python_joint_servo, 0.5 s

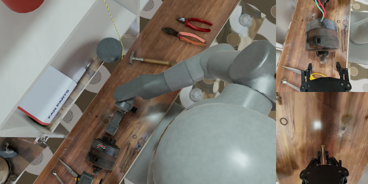R joints 18 14 -64 -67 -37 39 53, 272 -48 18, 0 5 -100, 99 10 1, 14. L joints 19 48 14 -86 7 -6 -56, 225 274 118, 11 -57 -82, -98 -19 0, 70. Camera 156 39 1238, 9 -14 -98, -84 -55 0
right.servo_j([0.312, 0.238, -1.117, -1.173, -0.640, 0.689, 0.923])
right.gripper.move(0.014)
left.servo_j([0.335, 0.845, 0.239, -1.509, 0.114, -0.113, -0.971])
left.gripper.move(0.070)

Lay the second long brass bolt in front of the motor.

right.servo_j([0.197, 0.521, -0.863, -1.214, -0.288, 0.063, 0.867])
right.gripper.move(0.018)
